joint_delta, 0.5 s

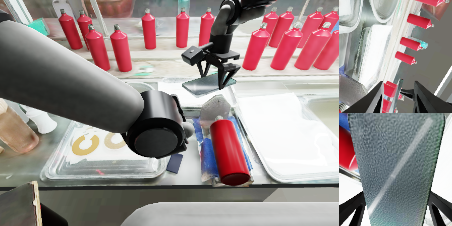R joints -113 19 -109 -68 42 -6 -72, 501 -67 177, -11 3 -99, 86 51 -8, 77. L joints -112 44 -114 -142 -96 -34 -75, 391 70 175, 95 6 -32, 28 32 90, 36. Torso joints 535. Base. Camera 66 63 467, 71 0 -70, 0 -100 -1

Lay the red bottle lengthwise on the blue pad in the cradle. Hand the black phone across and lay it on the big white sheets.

R507545504471458484510459 L483504505500547531520501 B500500500
